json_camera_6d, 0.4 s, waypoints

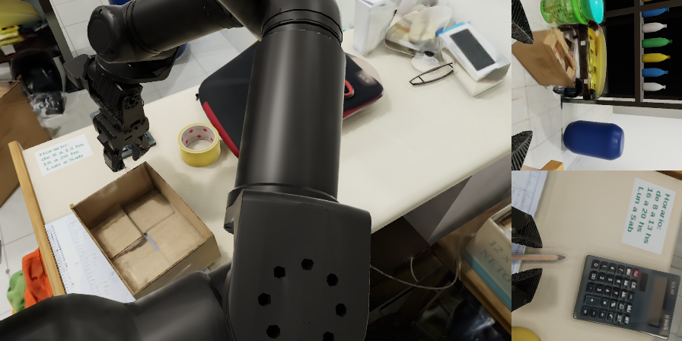R -265 -17 859, -17 48 86, 70 -56 45, 27. L -683 78 735, -35 -54 77, 93 -29 23, 95. Camera 723, 0 -62 -79
{"right": {"position": [-0.265, -0.017, 0.859], "rotation": [-0.693, -0.680, 0.241, 0.701, -0.557, 0.446], "gripper": 0.027}, "left": {"position": [-0.683, 0.078, 0.735], "rotation": [-0.100, -0.792, -0.602, 0.930, -0.290, 0.226], "gripper": 0.095}}

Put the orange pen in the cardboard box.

{"right": {"position": [-0.263, 0.002, 0.877], "rotation": [-0.684, -0.684, 0.253, 0.712, -0.552, 0.434], "gripper": 0.026}, "left": {"position": [-0.683, 0.078, 0.735], "rotation": [-0.100, -0.792, -0.602, 0.930, -0.290, 0.226], "gripper": 0.095}}
